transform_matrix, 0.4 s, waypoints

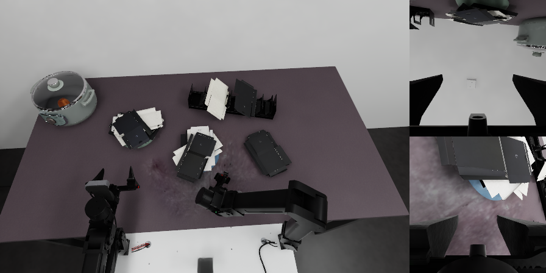R 231 -49 56, 74 7 -67, 62 -46 64, 59. L 243 319 183, 99 0 -14, -1 100 -9, 106. Camera -97 -3 986, 51 -1 -86, -3 -100 -1
right matrix: 0.265 0.622 0.737 0.231 0.887 -0.457 0.066 -0.049 0.378 0.636 -0.673 0.056; gripper: 0.059
left matrix: -0.144 -0.008 0.990 0.243 -0.087 0.996 -0.004 0.319 -0.986 -0.087 -0.144 0.183; gripper: 0.106

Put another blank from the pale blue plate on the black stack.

right matrix: 0.121 0.463 0.878 0.215 0.987 -0.152 -0.055 0.042 0.108 0.873 -0.475 0.052
left matrix: -0.144 -0.009 0.990 0.243 -0.087 0.996 -0.004 0.319 -0.986 -0.087 -0.144 0.183
